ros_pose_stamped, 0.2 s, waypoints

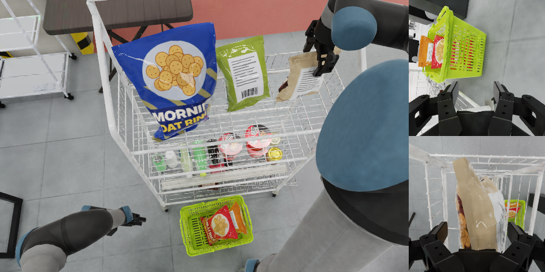R 629 -396 1040, 2 0 -100, -100 -2 -2, 85. L 374 301 200, -20 -82 -53, -15 56 -81, 50. Camera 152 1 1651, 42 -7 -91, -15 -99 1
right_pose: {position: {x: 0.6294, y: -0.3961, z: 1.0397}, orientation: {x: -0.714, y: 0.700, z: -0.007, w: 0.010}}
right_gripper: {position: 0.0849}
left_pose: {position: {x: 0.3743, y: 0.3006, z: 0.1999}, orientation: {x: 0.020, y: -0.874, z: 0.469, w: 0.123}}
left_gripper: {position: 0.0502}

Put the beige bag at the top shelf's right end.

right_pose: {position: {x: 0.6425, y: -0.3970, z: 1.0480}, orientation: {x: -0.712, y: 0.698, z: -0.050, w: 0.054}}
right_gripper: {position: 0.0850}
left_pose: {position: {x: 0.3743, y: 0.3006, z: 0.2000}, orientation: {x: 0.021, y: -0.875, z: 0.468, w: 0.123}}
left_gripper: {position: 0.0500}
